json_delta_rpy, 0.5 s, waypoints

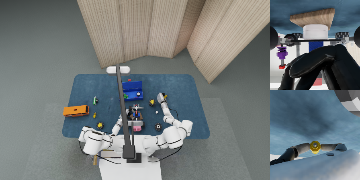R 486 -326 32, 39 -55 -74, 81 58 0, 22, tips -1 95 123, -16 115 150, -14 79 81, -30 80 71, -46 83 61. L 282 2 79, 1 -95 -31, 100 1 0, 30, tips 0 91 123, 20 120 148, 18 80 81, 34 81 71, 54 79 71. Camera -100 -13 1288, 48 0 -88, -2 -100 -1

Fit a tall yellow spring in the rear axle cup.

{"right": {"position": {"x": -17.9, "y": 37.6, "z": 58.9}, "rotation": {"roll": 30.1, "pitch": 14.6, "yaw": 6.4}, "grip": 0.00, "index": {"index_x": 0.0, "index_y": -0.1, "index_z": 0.0}, "little": {"little_x": 0.0, "little_y": 0.0, "little_z": 0.1}}, "left": {"position": {"x": 2.0, "y": 2.2, "z": -1.0}, "rotation": {"roll": 0.4, "pitch": 0.1, "yaw": 0.3}, "grip": 0.00, "thumb": {"thumb_x": 0.2, "thumb_y": -0.5, "thumb_z": 0.8}, "index": {"index_x": 0.0, "index_y": -0.3, "index_z": -0.1}, "little": {"little_x": 0.0, "little_y": 0.0, "little_z": -0.1}}}
